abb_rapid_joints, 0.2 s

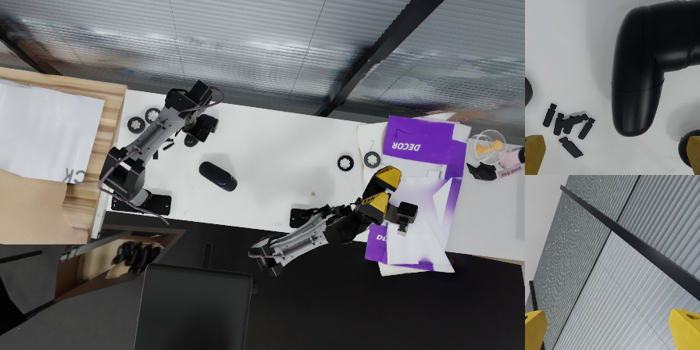R joints -58 22 33 57 -22 113, 99 -351 539, 49 -9 86, 74 -47 -47, 79. L joints -29 98 77 -70 -2 -7, 268 169 105, 0 5 -100, -38 -92 -5, 92. Camera 6 -6 1390, 10 -7 -99, 10 -99 8
T_ROB_R: MoveAbsJ [-57.8,22.2,33.1,57.1,-21.8,113.4], vmax, fine, tool0;
T_ROB_R: g_MoveTo 79.4;
T_ROB_L: MoveAbsJ [-29.3,98.5,76.5,-69.7,-2.1,-6.6], vmax, fine, tool0;
T_ROB_L: g_MoveTo 91.5;

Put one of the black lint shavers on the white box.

T_ROB_R: g_MoveTo 79.7;
T_ROB_L: MoveAbsJ [-31.0,99.6,76.1,-67.5,0.3,-3.9], vmax, fine, tool0;
T_ROB_L: g_MoveTo 91.9;
